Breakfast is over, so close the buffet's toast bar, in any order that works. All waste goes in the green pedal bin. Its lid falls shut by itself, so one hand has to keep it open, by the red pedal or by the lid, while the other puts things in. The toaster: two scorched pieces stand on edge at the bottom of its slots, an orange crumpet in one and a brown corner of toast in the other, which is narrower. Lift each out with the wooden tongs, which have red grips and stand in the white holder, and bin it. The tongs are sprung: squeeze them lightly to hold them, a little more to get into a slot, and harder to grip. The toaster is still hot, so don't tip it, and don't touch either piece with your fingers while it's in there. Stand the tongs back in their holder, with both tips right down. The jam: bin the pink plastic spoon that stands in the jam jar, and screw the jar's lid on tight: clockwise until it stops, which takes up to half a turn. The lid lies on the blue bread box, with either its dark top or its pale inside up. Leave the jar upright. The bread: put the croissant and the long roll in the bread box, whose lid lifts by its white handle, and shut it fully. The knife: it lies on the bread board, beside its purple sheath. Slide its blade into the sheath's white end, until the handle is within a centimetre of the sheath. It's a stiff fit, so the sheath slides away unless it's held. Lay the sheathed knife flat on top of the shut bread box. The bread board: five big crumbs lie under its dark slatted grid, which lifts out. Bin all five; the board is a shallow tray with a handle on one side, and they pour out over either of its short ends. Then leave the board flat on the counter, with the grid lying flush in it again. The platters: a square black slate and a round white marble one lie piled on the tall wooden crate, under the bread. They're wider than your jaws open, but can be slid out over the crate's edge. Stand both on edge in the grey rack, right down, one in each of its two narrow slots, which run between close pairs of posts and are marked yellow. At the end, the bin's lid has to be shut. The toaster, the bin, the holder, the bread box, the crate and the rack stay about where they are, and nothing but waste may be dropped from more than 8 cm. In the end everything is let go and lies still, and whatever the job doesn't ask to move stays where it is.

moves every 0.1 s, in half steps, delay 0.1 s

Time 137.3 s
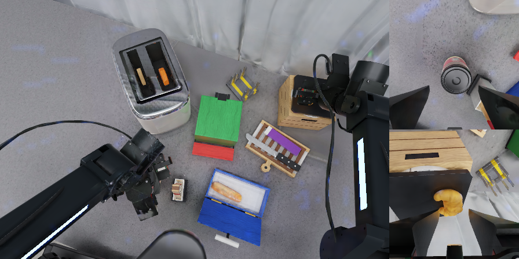C574 R578666321486583554402479507045 L467672266502600503594497534073

R501514510
R500516508
R500512506
R502504506
R501502504
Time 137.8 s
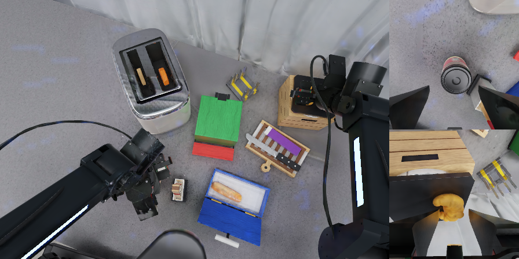C574 R578668322486583554402479507045 L467672266502600503594497534073

R503502503499502498460
R501502504499502498460
R501502502500502500469
R502502501500500500472
R502502501502500499473
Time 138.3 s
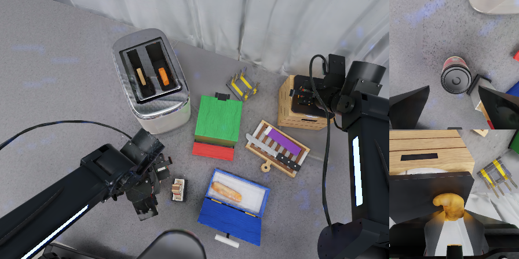C574 R578668323487583554402480507028 L467672266502600503594497534073

R502502501502500499473
hold
hold
hold
hold
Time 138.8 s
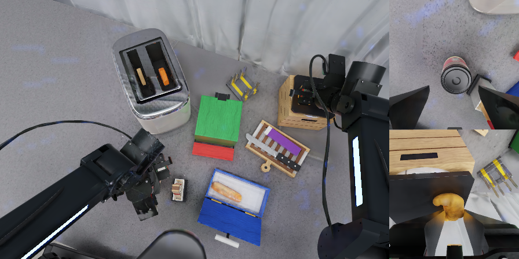C574 R578668323487583555402480507028 L467672266502600503594497534073

hold
hold
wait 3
R499478498
R496456495498500501490
R486446473496508501490
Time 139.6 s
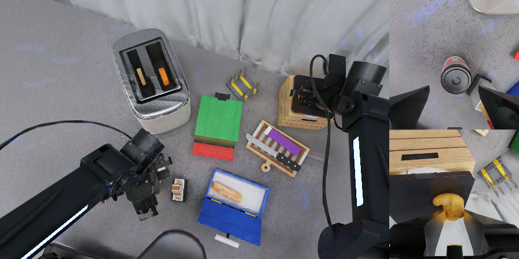C574 R578667322487583554402480508028 L467672266502600503594497534073

R474446454498514501490
R469452453501516502490
R468472455504514501490
R468492447502516501490
R466500441502516501490
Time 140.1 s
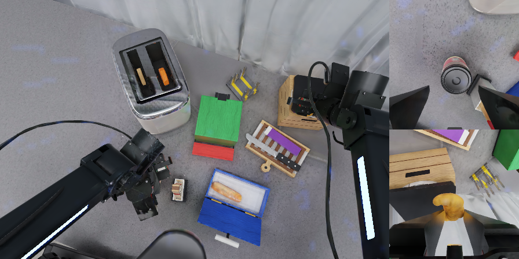C574 R572661310492585552404480518028 L467672266502600503594497534073

R478490469504510501490
R479492471506510500490
R475500457504512499490
R464506444502512499490
R476496469506508500490
